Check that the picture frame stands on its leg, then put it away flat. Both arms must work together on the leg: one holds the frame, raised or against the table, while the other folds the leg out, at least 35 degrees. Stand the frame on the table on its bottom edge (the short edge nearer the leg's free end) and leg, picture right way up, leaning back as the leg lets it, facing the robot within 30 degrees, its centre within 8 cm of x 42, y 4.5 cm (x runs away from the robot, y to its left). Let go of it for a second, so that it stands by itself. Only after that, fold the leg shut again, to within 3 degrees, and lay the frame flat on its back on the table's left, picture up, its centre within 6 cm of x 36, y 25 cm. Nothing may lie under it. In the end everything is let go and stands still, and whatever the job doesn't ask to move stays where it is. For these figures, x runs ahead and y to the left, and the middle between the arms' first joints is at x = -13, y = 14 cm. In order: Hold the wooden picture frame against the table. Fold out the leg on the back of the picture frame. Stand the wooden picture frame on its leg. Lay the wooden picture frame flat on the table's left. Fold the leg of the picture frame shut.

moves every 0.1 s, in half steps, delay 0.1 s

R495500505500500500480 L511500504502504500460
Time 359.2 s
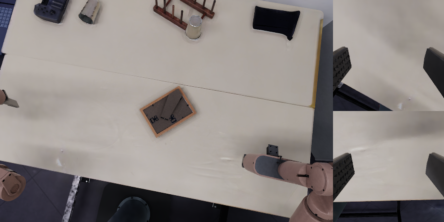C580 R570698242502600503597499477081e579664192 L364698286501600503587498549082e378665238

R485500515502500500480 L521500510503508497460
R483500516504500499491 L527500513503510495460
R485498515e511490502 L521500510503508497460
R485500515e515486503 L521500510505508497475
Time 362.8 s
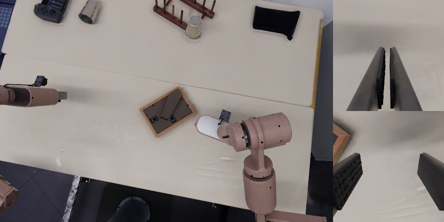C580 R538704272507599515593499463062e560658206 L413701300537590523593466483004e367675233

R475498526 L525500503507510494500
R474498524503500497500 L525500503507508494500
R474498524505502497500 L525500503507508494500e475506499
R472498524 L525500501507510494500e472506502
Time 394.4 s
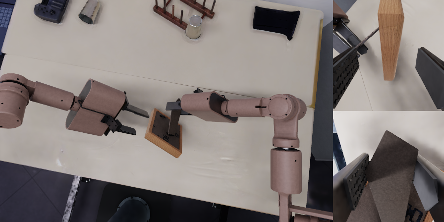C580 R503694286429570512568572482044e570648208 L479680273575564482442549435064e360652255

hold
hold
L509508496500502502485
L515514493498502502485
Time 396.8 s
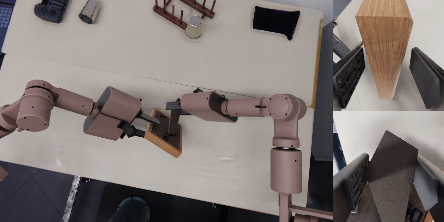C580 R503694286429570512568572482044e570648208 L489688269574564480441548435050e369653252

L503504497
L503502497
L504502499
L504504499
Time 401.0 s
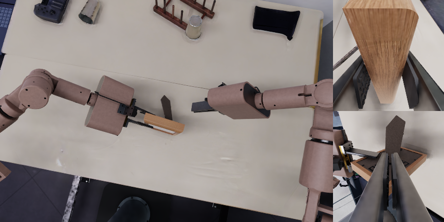C580 R519675283428570505568571481002e576634212 L487691276582552475473496404028e367656251

L497504513478486501490e491498504
L495504513480486500490
L496504511484488499490
L496504509484490499490
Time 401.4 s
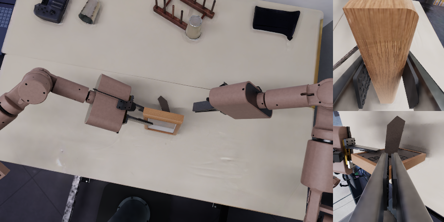C580 R519675283428570505568571481002e576634212 L487692278584548476482482403028e366656251

L496504509486492501490
L498502509486492501490
L499502506492494500490
L497502505492494500490
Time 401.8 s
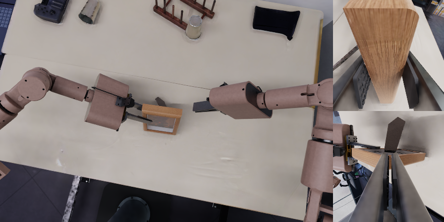C580 R519675283428570505568571481002e576634212 L486693280585546476488473404028e365657251

L497502505490494500490
L497502507492494500490
L499502504492494500490
L499502504492496500490
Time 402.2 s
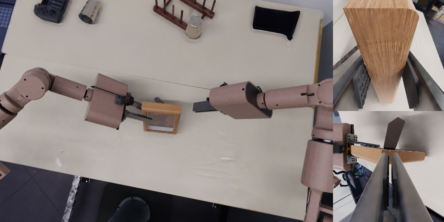C580 R519675283428570505568571481002e576634212 L486693281586545477492467406028e365658250

L499502504494496499490
L499502504494496499490
L499502504494496499490e493496506
Le493494506
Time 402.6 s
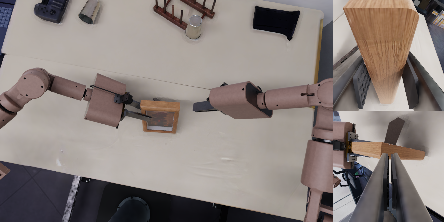C580 R519675283428570505568571481002e576634212 L485694282587543478495462407028e364658250

L498500502496498501490
L497502503494496501490
L499500504494496499490
L499502504494496499490
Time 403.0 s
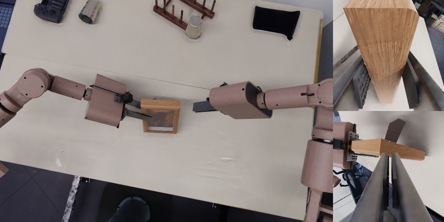C580 R519675283428570505568571481002e576634212 L485694283588543478497460409028e364657251

L499502504494496501490
L499502504494496501490
hold
hold
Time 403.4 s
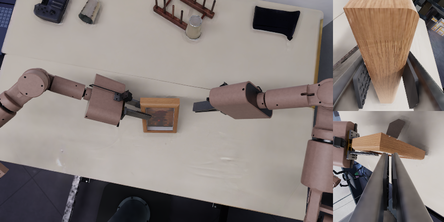C580 R519675283428570505568571481002e576634212 L485695283588543478499456410028e364658250

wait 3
L500502500
L500504500
L500504500
L500506500
L500506500
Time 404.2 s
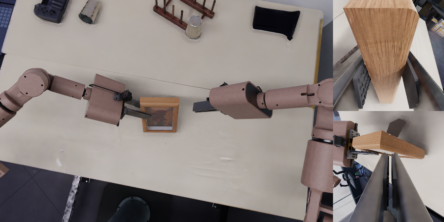C580 R519675283428570505568571481002e576634212 L484696284588543479500456410028e364658250

L500504500
L500502500
L500504500
L500506500
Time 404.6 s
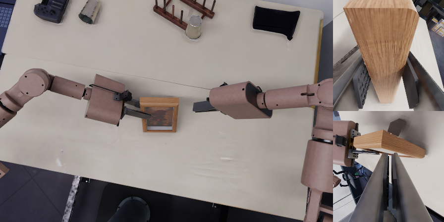C580 R519675283428570505568571481002e576634212 L484696284588543479500456410028e364658250

L500504500
L500504500
hold
L500504500
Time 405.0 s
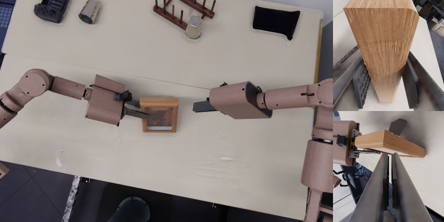C580 R519675283428570505568571481002e576634212 L484697284588543479500456410028e364658250

L500504500
L502506500
L502506500
L500504498
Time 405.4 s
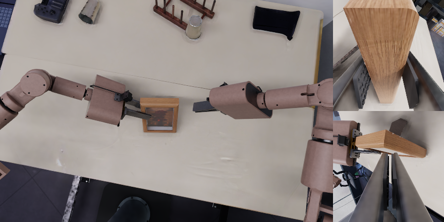C580 R519675283428570505568571481002e576634212 L485698284588542479500456410028e364658250

L500504498
L500506500
L500500500
L500500500
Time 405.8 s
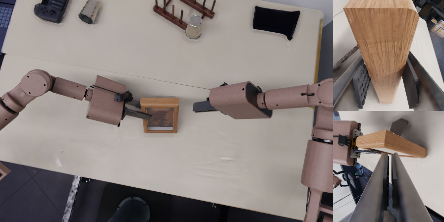C580 R519675283428570505568571481002e576634212 L485698284588542479500455410028e364658250

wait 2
L500502500500500500537
L500500500500500500537
L500500500500500500524
hold
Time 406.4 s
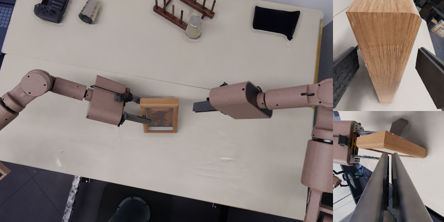C580 R519675283428570505568571481002e576634212 L485698284588542479500455410064e364658250

hold
hold
hold
hold
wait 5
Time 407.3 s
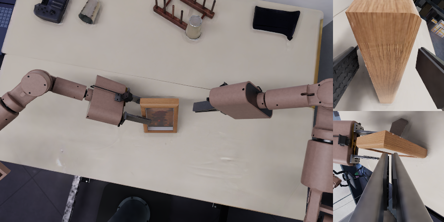C580 R519675283428570505568571481002e576634212 L485698284588542479500455410064e364658250

hold
hold
hold
hold
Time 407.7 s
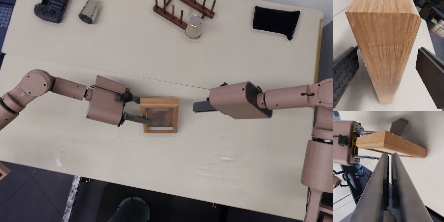C580 R519675283428570505568571481002e576634212 L485698284588542479500455410064e364658250

hold
hold
L500500500500500500460
L500500500500500500460
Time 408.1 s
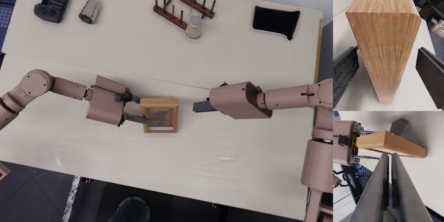C580 R519675283428570505568571481002e576634212 L485698284588542479500455410042e364658250

L500500500500500500460
L500500500500500500471
L500500500500500500473
L500500500500500500473
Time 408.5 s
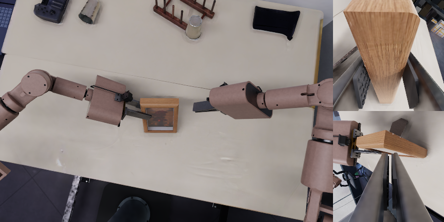C580 R519675283428570505568571481002e576634212 L485698284588542479500455410028e364659250

L500500500500500500473
L499496496506504499490
L498490492510506498490
L497486484518510498490
L497482478524514497490
L499488486516510497490
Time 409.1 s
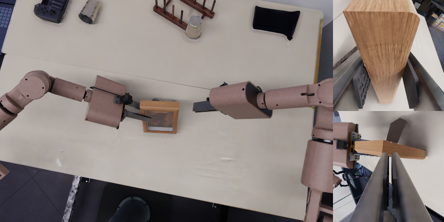C580 R519675283428570505568571481002e576634212 L485695280587543477492467406028e363659250

L499492484516510497490
L497490478524516497490
R492510502498498500500 L498492480524514497490
R484518501 L499496486518510496490
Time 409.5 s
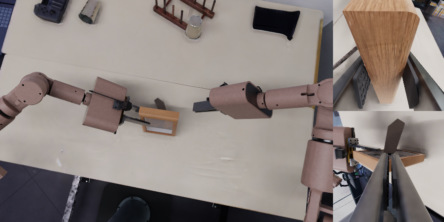C580 R519676284428570504568571481002e576634212 L485694277586545476483481403028e362660249

R478520501 L497498484516510497490
R484516501 L498498488512508498490
R484518501 L498498492510506498490
R480520502 L498498492508506498490
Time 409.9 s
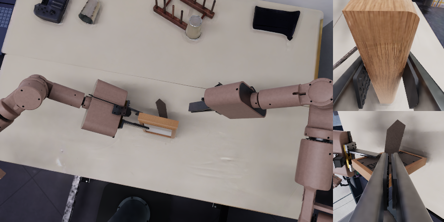C580 R516679284428569504567571481002e574636212 L484693274585545475476491403028e361660249

R478522501 L498498492508506500490
R478522501 L500498492508504500490
R478522501 L500498492508504498490
R480522500 L498498492508506498490
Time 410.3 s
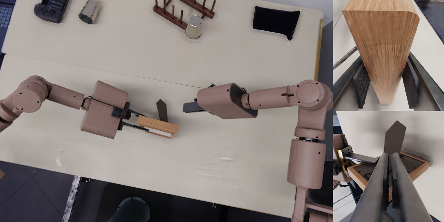C580 R511683284428569504567571481002e572638212 L484693273585546475473497404028e360660249

R484518499 L499500494508504498490
R482518500 L499500494506504499490
R480522500 L499500494504504499490
R479524498 L499500496504502499490
